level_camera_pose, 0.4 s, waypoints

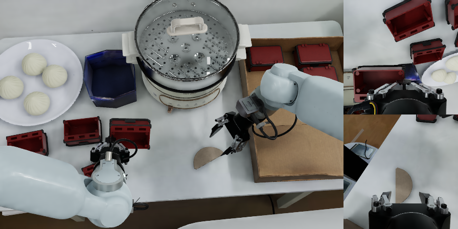R 132 1039 346, -43 88 -21, -45 -1 89, 64. L -161 940 335, -13 69 72, -99 -15 -4, 3. Camera 1094, 0 92 39, 100 0 0
R533760336457588479455499589064 L460735334487569572401485496003

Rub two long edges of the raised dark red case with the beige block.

R529766334456587477454500589063 L451732336496554584406469516000
